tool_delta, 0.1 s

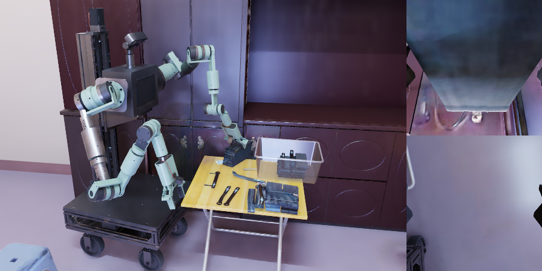R -102 755 1267, 27 96 -9, -36 1 -93, 75. L 212 795 1999, 35 82 46, -80 1 60, 75. Camera 905, 0 34 94, 100 0 0

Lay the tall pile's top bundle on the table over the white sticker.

R500500500500500500500 L500500500500500500500
